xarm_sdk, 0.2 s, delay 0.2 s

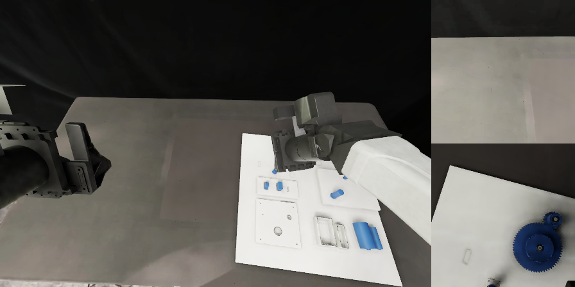R 424 -180 65, 43 7 -90, 16 -99 0, 37. L 344 243 236, 78 -3 -62, -3 -100 1, 74. Camera 212 8 533, 52 1 -85, 1 -100 0
right.set_servo_cartesian([423.6, -179.6, 65.2, 179.7, -25.9, 9.2])
right.set_gripper_position(428)
left.set_servo_cartesian([344.1, 242.6, 235.9, 179.4, -51.5, -1.2])
left.set_gripper_position(850)

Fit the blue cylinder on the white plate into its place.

right.set_servo_cartesian([386.4, -225.5, 88.3, 180.2, -25.7, 1.7])
right.set_gripper_position(422)
left.set_servo_cartesian([344.0, 242.6, 235.7, 179.5, -51.4, -1.2])
